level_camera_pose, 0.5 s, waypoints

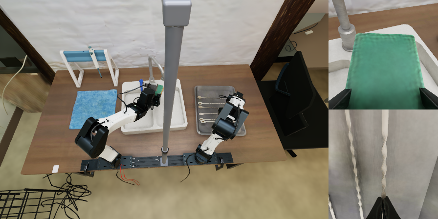R 380 946 430, -1 100 0, 1 0 -100, 4. L -47 809 546, 30 51 81, 95 -10 -29, 57. Camera 999, 1 88 48, 100 -1 0
R595736357499600500501500400004 L488702386530551581595490471057

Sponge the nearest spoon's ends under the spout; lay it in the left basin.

R572715368500600499577500436000 L488702386530551581595490471016
